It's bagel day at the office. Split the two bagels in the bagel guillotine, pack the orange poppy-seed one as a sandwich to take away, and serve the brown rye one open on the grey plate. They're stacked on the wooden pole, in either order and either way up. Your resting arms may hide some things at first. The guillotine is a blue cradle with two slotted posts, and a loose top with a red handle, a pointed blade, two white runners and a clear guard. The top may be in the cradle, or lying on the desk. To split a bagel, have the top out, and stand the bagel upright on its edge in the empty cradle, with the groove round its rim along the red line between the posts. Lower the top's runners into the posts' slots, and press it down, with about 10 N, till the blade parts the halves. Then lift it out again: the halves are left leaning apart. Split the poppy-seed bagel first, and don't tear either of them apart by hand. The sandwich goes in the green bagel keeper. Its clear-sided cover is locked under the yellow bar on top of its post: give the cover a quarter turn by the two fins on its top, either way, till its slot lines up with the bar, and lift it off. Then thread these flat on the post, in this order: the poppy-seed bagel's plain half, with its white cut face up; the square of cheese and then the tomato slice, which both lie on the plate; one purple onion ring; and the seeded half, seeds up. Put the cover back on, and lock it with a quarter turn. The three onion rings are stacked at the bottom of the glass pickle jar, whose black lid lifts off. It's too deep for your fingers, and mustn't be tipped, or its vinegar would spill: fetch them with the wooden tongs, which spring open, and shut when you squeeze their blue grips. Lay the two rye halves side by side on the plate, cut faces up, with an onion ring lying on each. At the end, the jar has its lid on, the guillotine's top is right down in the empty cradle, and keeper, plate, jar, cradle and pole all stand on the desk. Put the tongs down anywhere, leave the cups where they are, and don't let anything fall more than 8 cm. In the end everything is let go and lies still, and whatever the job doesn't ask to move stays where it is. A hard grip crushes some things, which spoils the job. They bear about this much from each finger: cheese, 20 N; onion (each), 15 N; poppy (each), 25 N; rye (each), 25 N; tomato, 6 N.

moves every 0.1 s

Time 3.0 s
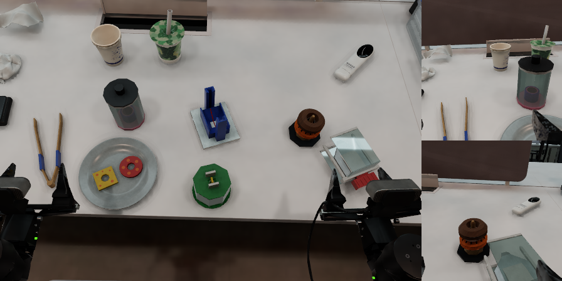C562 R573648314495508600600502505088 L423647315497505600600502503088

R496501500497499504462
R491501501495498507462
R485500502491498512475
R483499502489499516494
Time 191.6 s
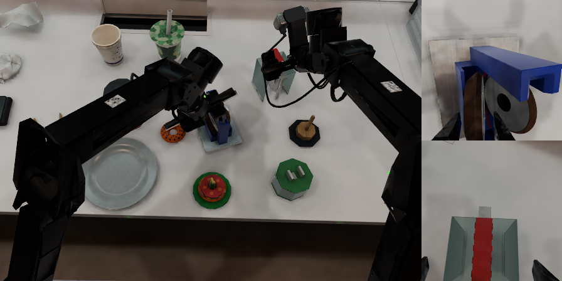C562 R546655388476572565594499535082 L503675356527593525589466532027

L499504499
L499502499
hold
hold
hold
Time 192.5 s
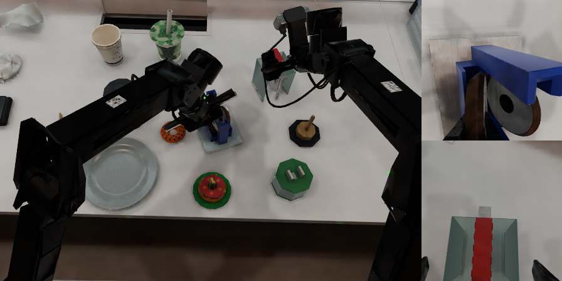C562 R546655388476572565594499535082 L503676356527593524589466532013

hold
hold
R493497495502496501500 L500500500500500500505
R487494491503492502500
R477489486505486503500 L499494500
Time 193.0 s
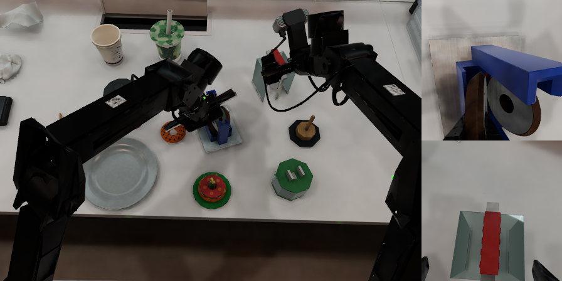C562 R544654385471571565592500540082 L503676356527593524589466532013

R470486482507482503500 L498487499
R465487479508480503500 L496477499
R465488478508479503500 L496469499
R466490478508479503500 L494464499503501496500
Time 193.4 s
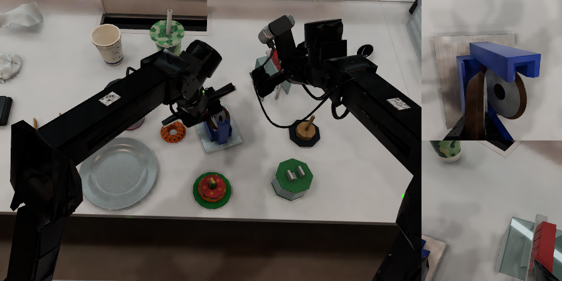C562 R533650377454564561579500561082 L503669355527593524588466532013

R466490477508480503500 L492465497505503493500
R466492477508480503500 L485471493508505488500
R466493476508479504500 L480476491510506484500
R466494476508479504500 L477483491512507482500
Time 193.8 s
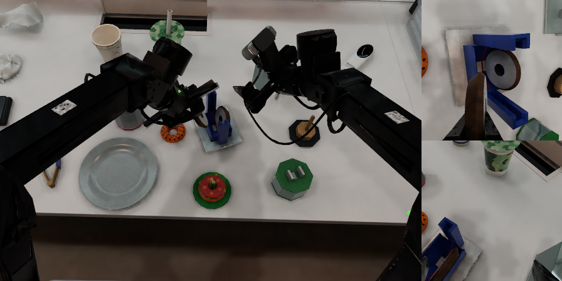C562 R521648367437557552562497578082 L495661350541586529584451525013

R466495476508479503500 L476487492514507481500
R465496475508480503500 L476493490514507481500
R466498475508480504500 L477495490514508481500
R466500475508479504500 L477496490515508481500
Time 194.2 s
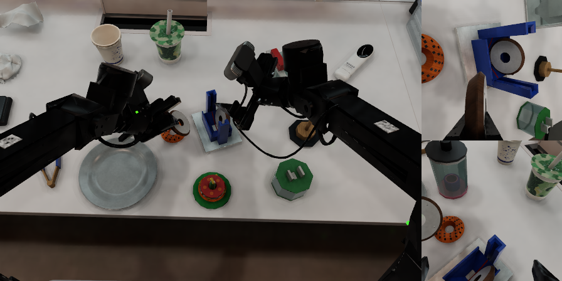C562 R509647358423550539541492591082 L483661345561571537572432512013

R466501475508479504500 L477498490515508481500
R466504475507479504500 L477499489515508481500
R466508476507479503500 L477500489515509481500
R466512477506480503500 L477502489515509481500
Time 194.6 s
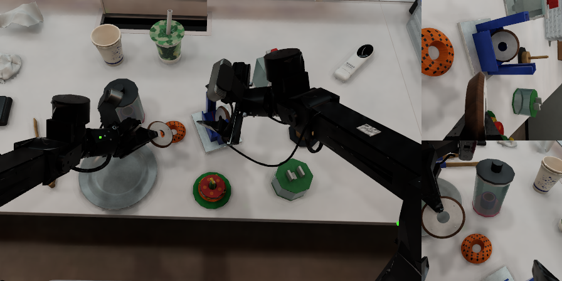C562 R498648349413544523518485597082 L473665339577549540555416497013

R466514477506480503500 L477503488515509481500
R479509485504487503500 L488499493511506488500
R482509489504488503500 L498495498507504495500
R481510491505487503500 L503493501505503498500
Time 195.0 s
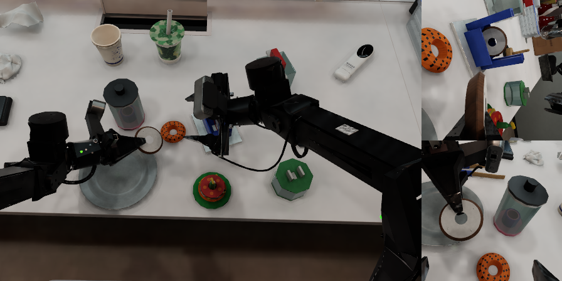C562 R489651343409540509501479598082 L468665336584535541543411487013

R480514490504487502500 L502496501503502499500
R486508491503491502500 L502497501
R489507495502493502500 L502498500
R489508497502493502500 L501498500
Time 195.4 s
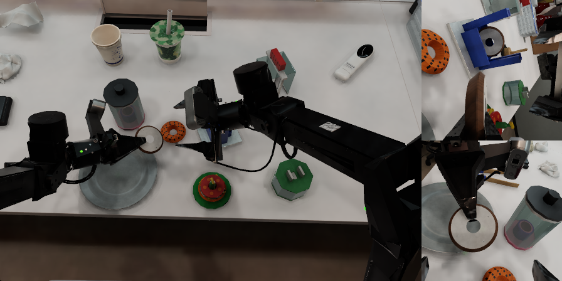C562 R485654340408539502492476597082 L468665336585534540543411485013

R490511497502493501500
R491508496502493501500
R492507496501494501500
R493508495500494501500
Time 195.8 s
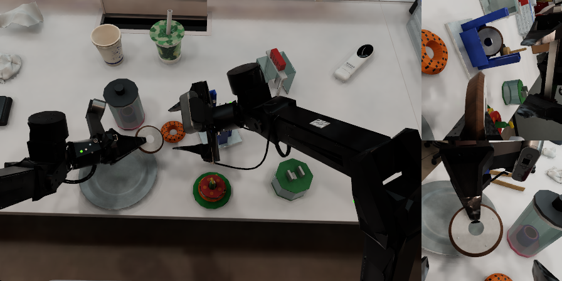C562 R482657340408538497485472595082 L468665336585533540543411484013

R493509495500494501500
R493508495500495501500
R494506496499496501500
R496503497499497501500
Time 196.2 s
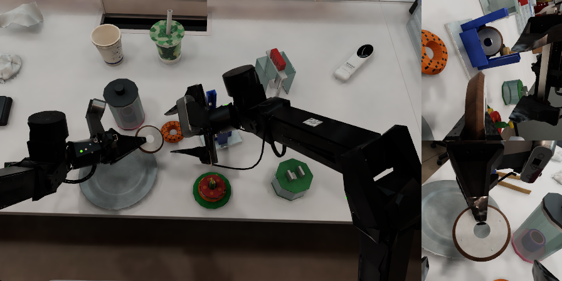C562 R481659339408538493482471594082 L468665336585533540543411484013

R498502498
R498502498
R498503498
R498503498
